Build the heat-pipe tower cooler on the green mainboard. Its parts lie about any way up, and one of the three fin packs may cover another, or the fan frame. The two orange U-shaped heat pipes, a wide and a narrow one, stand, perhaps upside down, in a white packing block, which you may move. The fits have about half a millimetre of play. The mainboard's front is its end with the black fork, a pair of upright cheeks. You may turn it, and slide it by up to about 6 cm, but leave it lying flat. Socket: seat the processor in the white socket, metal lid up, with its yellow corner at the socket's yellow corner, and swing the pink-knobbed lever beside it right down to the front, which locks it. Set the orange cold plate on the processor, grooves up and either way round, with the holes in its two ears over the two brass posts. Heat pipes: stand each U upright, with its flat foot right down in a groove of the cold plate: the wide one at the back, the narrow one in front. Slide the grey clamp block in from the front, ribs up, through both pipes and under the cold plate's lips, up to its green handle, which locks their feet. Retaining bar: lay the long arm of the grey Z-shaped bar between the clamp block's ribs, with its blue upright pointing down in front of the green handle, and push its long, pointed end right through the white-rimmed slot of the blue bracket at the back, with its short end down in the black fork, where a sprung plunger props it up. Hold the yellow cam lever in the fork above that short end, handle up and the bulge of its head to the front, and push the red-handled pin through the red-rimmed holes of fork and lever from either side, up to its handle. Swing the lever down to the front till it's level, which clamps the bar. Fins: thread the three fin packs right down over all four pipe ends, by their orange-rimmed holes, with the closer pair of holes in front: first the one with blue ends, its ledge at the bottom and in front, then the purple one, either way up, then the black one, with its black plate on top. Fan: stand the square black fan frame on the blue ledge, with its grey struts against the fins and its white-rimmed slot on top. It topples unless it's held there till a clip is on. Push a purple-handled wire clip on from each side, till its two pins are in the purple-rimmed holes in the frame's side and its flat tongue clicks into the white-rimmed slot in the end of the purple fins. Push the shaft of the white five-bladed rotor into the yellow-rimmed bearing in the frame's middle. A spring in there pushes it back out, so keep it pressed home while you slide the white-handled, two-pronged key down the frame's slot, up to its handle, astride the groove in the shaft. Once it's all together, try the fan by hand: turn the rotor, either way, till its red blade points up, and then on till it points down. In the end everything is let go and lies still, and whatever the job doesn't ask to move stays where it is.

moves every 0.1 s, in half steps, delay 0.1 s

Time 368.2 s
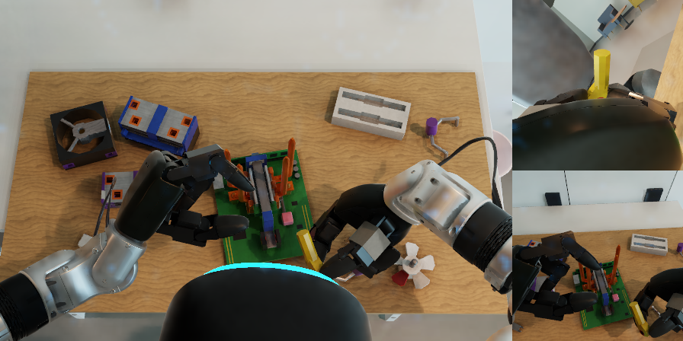C568 R516686298429506430457576549019e566646281 L494659309598517494516434573029e426652269

R498498504
hold
hold
hold
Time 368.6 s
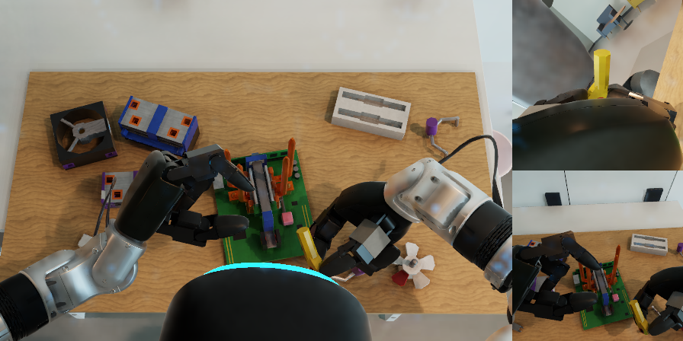C568 R516686299429506430457575550019e565646282 L494659309598517494516434573029e425652268

hold
L487498503
L474496503
L477498503507506509500
L488500502517510522500
L504504499525514528516
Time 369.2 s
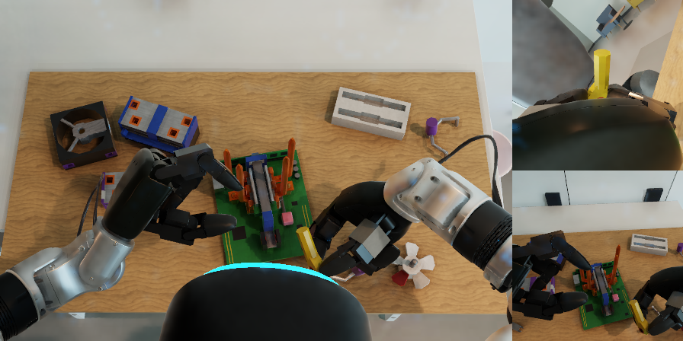C568 R516686299429506430457575550019e565646282 L491658310597522492521432570029e424650269

L512508496528514532516
L516512498528514532513
L517512496527514534509
L519512498527514534507
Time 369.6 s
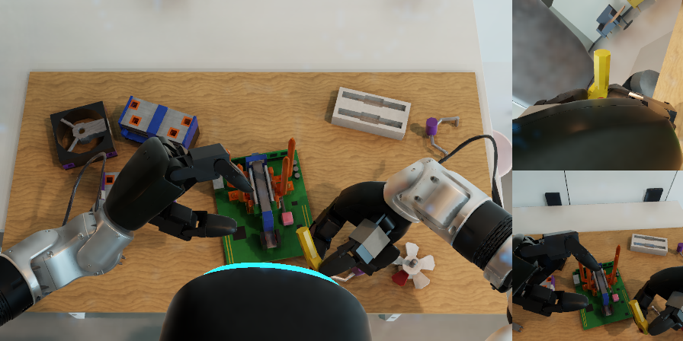C568 R516686299429506430457575550019e565646282 L493660309590542489540428556039e424647271

L520512497526512533506
L522512498528512532505
L523512497528514532505
L523514497526514533505
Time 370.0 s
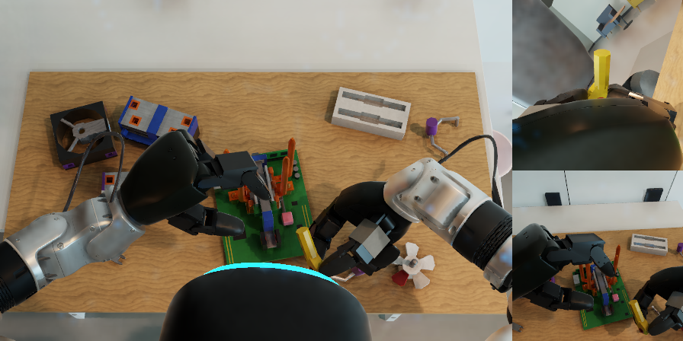C568 R516686299429506430457575550019e565646282 L497661308579560491558429540040e425646274

L522516495526514533505
L525516496526512533500
L525516496526512533500
L526518497526512533500
